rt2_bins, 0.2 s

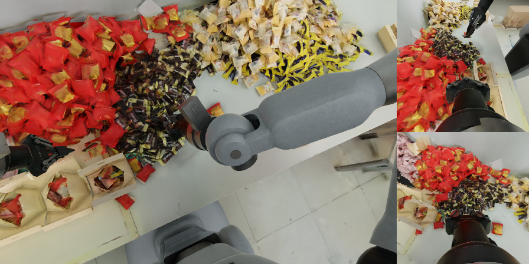R 407 -65 131, 44 18 -88, 38 -93 0, 22. L 414 200 131, 2 -53 -85, -100 -4 0, 0. Camera 265 38 801, 11 -25 -96, -37 -91 19

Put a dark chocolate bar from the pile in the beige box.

0 109 152 128 127 129 182 212 128 128 128 128 128 128 255
